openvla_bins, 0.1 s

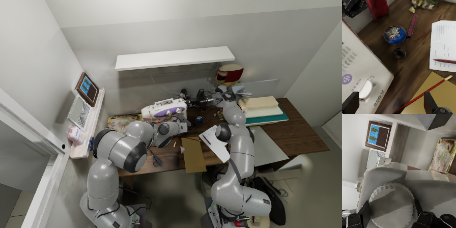R 118 -74 1262, -97 20 -15, -6 41 91, 61. L 99 105 1201, 41 6 91, 69 63 -35, 88. Camera 1159, -3 -63 -77

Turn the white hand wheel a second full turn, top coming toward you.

128 129 128 136 126 130 146 128 128 128 128 128 128 255
